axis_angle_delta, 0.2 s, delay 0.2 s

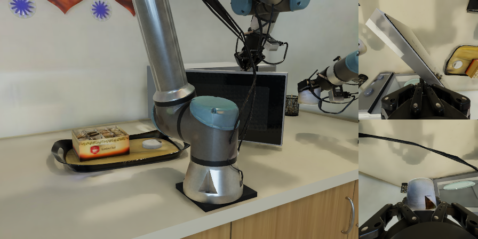R 227 -214 197, 85 -31 -42, 34 94 0, 81. L 306 58 268, 47 0 -88, 2 100 1, 0. Camera -603 833 372, 85 -47 -23, -49 -87 0

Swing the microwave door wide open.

right position: 0.0 0.0 0.0; gripper: 4.2
left position: -2.2 2.4 -0.1
